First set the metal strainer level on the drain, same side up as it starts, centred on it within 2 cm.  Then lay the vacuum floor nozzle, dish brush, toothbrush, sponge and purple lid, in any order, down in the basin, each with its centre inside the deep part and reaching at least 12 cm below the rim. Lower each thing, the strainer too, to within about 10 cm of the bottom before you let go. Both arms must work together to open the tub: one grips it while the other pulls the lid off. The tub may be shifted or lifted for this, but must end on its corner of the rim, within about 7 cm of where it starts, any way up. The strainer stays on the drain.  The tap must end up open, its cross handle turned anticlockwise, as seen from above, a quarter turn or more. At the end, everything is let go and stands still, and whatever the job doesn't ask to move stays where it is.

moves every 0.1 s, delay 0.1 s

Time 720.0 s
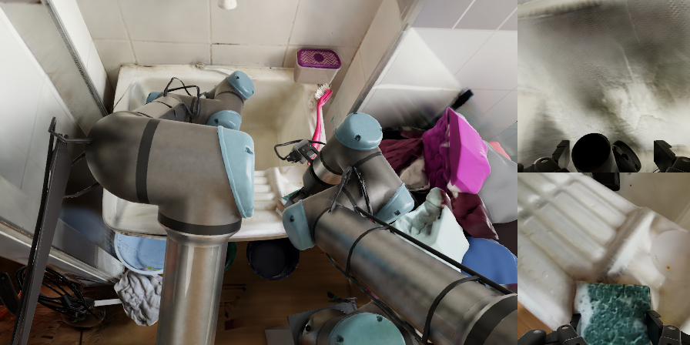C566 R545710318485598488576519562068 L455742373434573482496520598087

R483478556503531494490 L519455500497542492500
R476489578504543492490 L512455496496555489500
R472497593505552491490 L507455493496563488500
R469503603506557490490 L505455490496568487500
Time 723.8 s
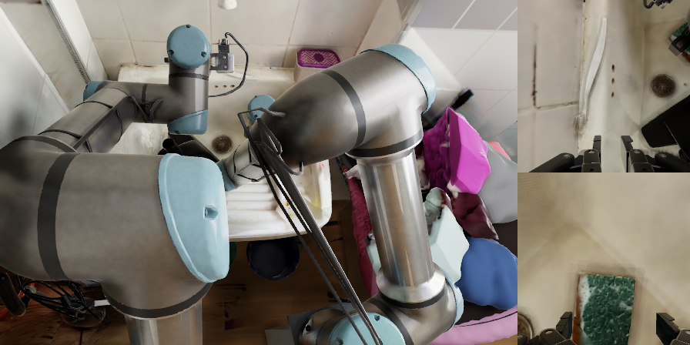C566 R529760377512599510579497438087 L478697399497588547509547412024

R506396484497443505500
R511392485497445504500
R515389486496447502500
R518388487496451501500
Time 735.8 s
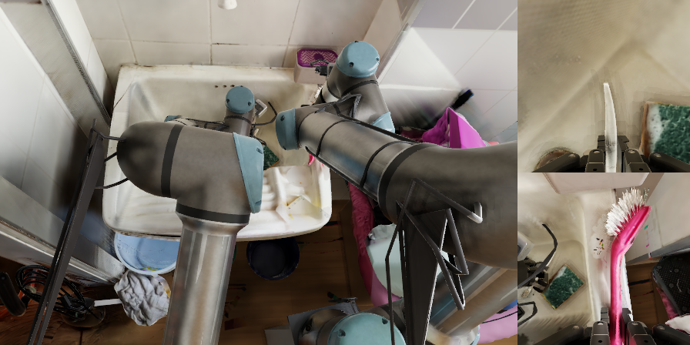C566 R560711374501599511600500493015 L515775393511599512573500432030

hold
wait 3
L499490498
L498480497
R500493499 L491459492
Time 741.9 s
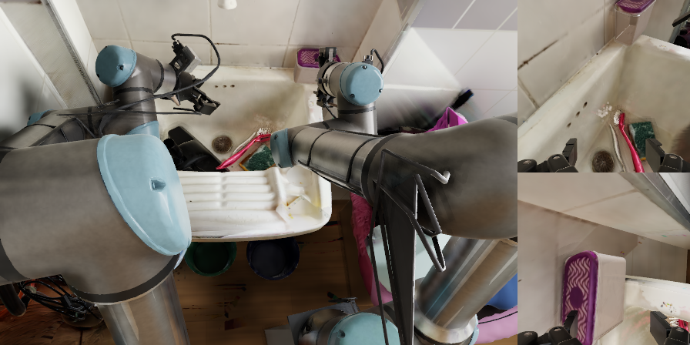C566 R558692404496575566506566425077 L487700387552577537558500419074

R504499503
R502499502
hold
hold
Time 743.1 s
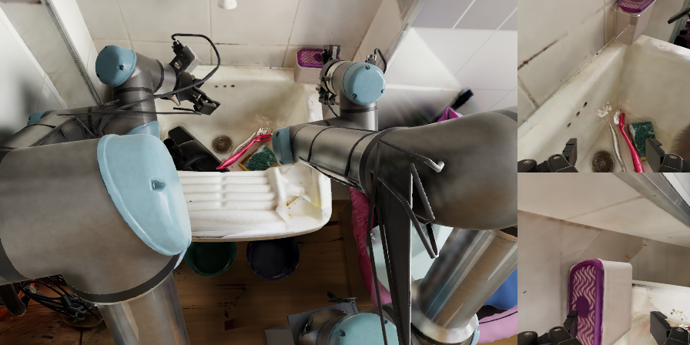C566 R559693407496574567504567426077 L487700387552577537558500419074

R498518533
R499517527
R499516520
R500513512
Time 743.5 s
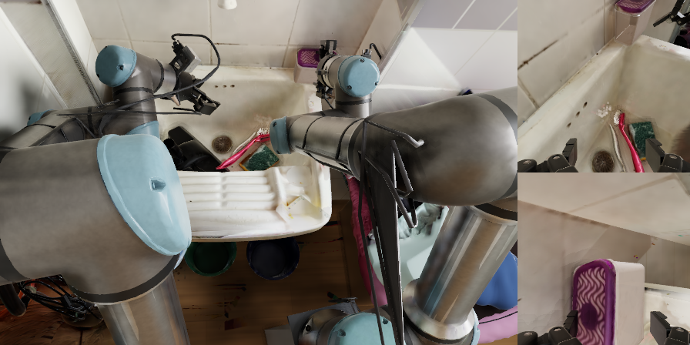C566 R558697414496574567504567426077 L487700387552577537558500419074

R500510507
R500507504
R500504502
R500502501
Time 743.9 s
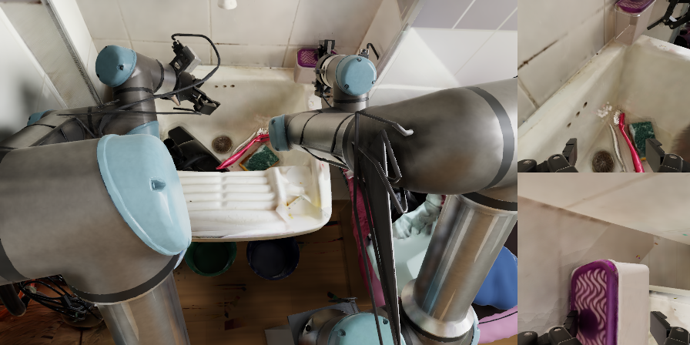C566 R558699416496574567504567426077 L487700387552577537558500419074

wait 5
R500502497 L507500502500502498500
R500502495 L513499504501503496500
R501502490 L532498509504508491500
R501502484 L549497514507513487500
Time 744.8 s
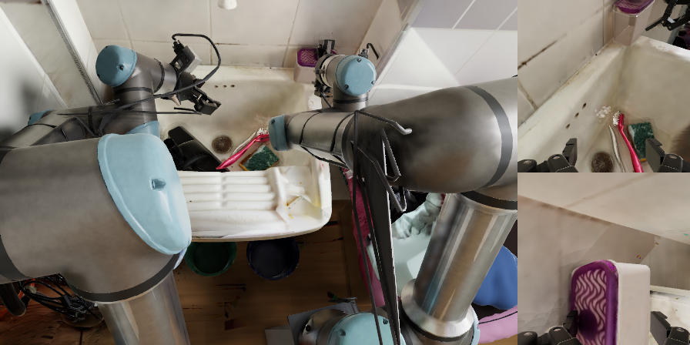C566 R558699416496574567504567426078 L489700387554576537557499418074

R501502480 L571496521510518482500
R501502477 L588495527512522478500
R501502475 L600497531512523476500
R501502474 L606499534511523476500
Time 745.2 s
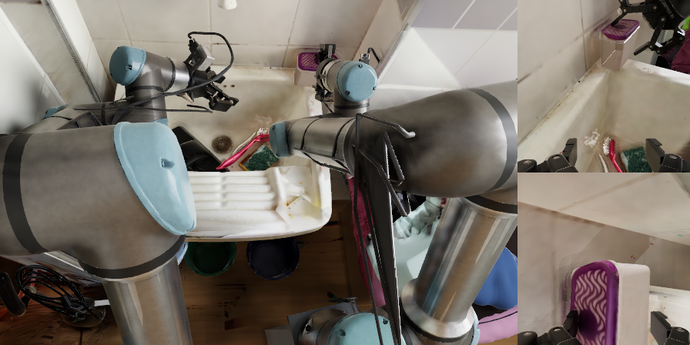C566 R558699412496574567504567426078 L506699393570563533544499410074

R501502476 L604502535509520479500
R501502479 L601504535507517482500
R500502485 L582505529505513486500
R500502490 L565505523503510490500
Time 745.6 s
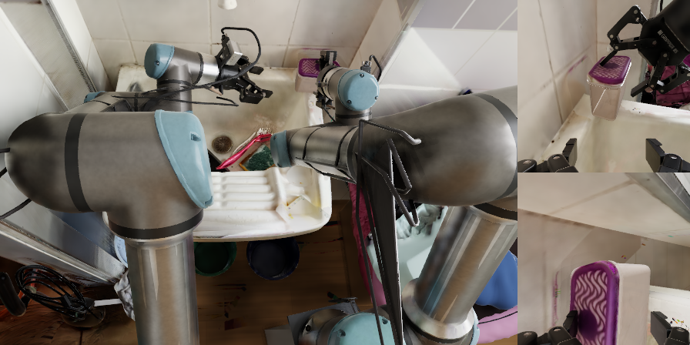C566 R559699407496574567504567426078 L528699401583549526530499405074

R500502493 L543504514502506493500
R500502496 L526502508501504496500
R500502497 L514501504501502498500
R500502497 L507500502
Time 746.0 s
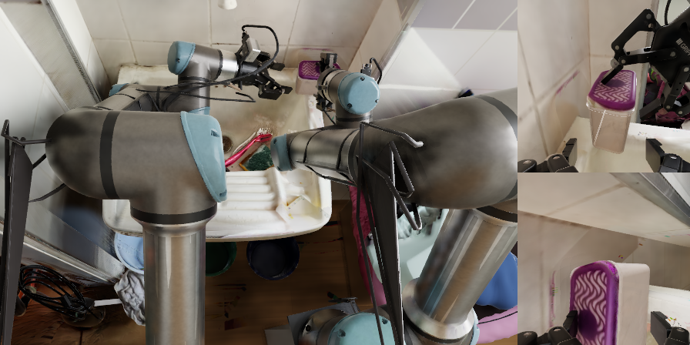C566 R559699406496574567504567426078 L540700405588543521524499403074

R500502497 L504500501
R500502498 L502500501
R500502498
R500502498
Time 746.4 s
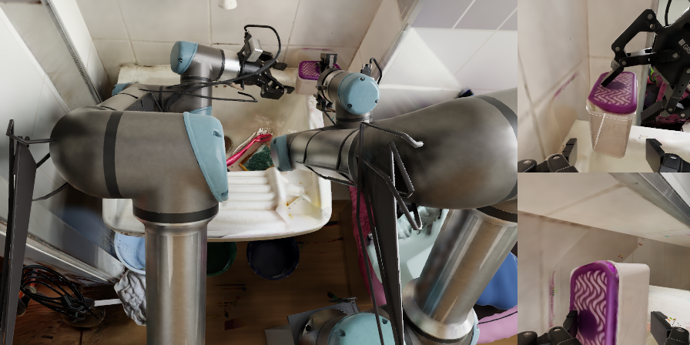C566 R559699406496574567504567426078 L541700405588543521523500403074

R500502498
R500502498
R500502498
R500497496 L506503501
R500493495 L513506502
R500483492 L524512505
R500474490498500499500 L533517508
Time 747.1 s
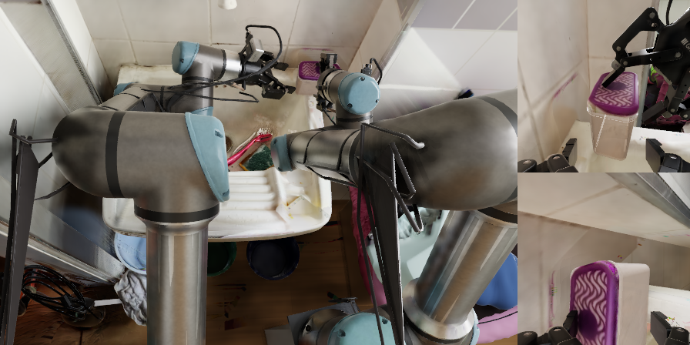C566 R559699405496574567504567426077 L543701406588542521523500403074

R498467491489499499500 L535518508
R497464492480499498500 L534517508
R494463495467498498500 L527513506
R493462498457498497500 L520510505
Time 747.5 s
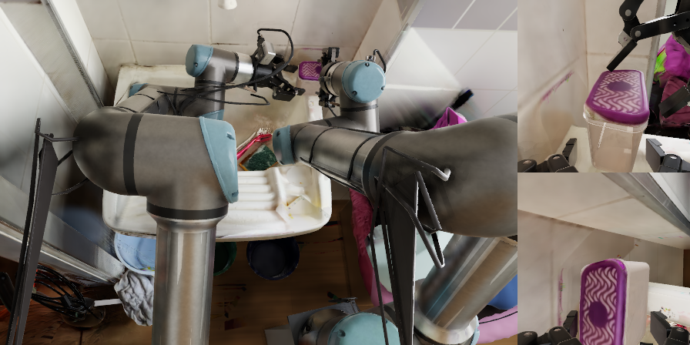C566 R558692404496581558506559419077 L551705408588543521523500403074

R492462498451498497500 L513507503
R491462498447498496500 L507504502
R492465498453498497500 L504503501
R494470497459498497500 L502501501
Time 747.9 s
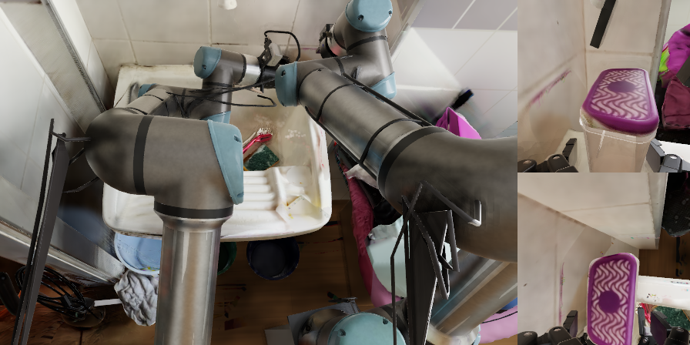C566 R556685404498596526508526404077 L554706408588543521523500403074

R496477496470499498500
R498485496481499499500
R499491497489500499500 L500501500500500500460
R500496498495500499500 L500501500500500500460
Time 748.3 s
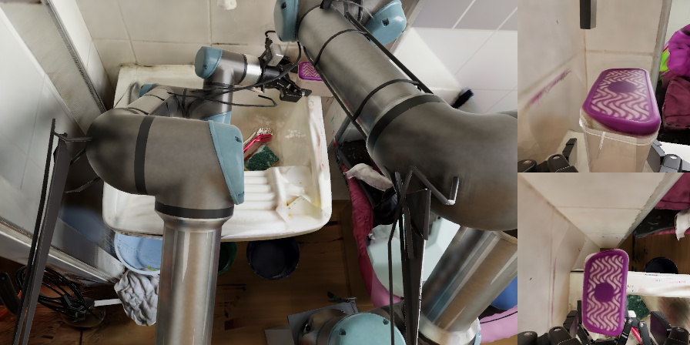C566 R555680404500600504509504400077 L554706409588543521523500403074

R500498499 L500500500500500500460
hold
L500500500500500500460
L500500500500500500460
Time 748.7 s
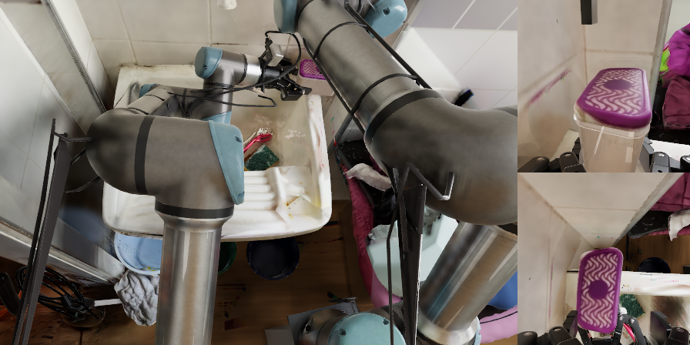C566 R555679404500600500509500400077 L554707409588543521523500403059

L500500500500500500460
L500500500500500500460
hold
hold
hold
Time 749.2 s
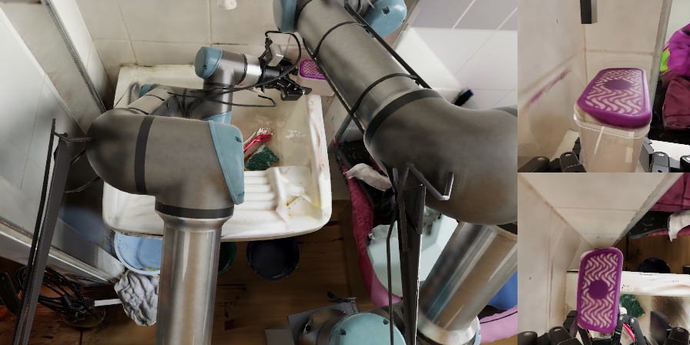C566 R555679404500600500509500400077 L554707409588543521523500403059

hold
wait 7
L499496496
L499492492
L499492487
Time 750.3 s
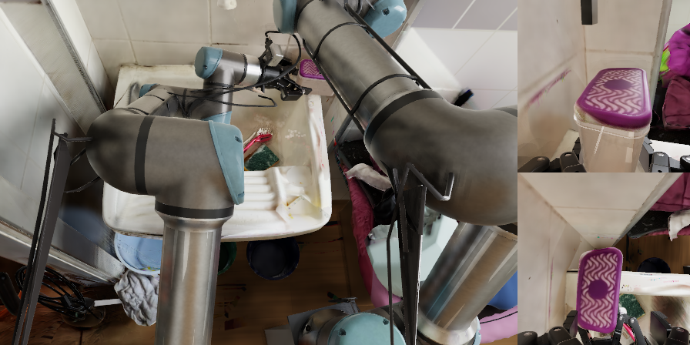C566 R555679403500600500509500400077 L554707408588543521523500403059

L498492484
L498493487
L498495490
L499496494
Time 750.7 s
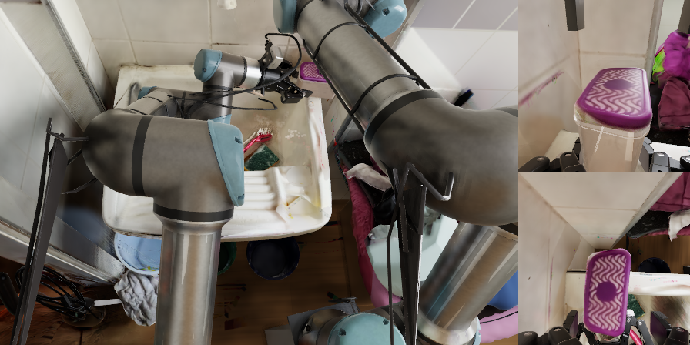C566 R555679403500600500509500400077 L554705405588543521523499403059

L499497497
L499497499
L499497500
L499497500
